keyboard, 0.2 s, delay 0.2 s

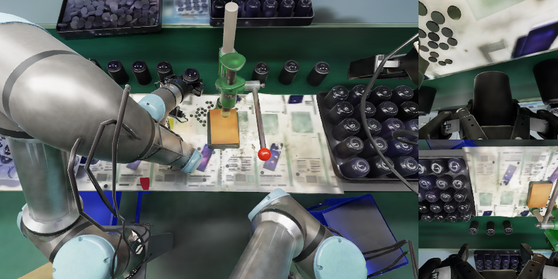R 313 339 274, 3 86 51, -100 3 1, 87. L -70 679 526, 32 55 77, -93 0 38, 64. Camera 750, -1 93 38, 100 1 0

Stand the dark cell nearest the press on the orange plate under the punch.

R> a9 f4 s5 L> r3 s9 e1 x40
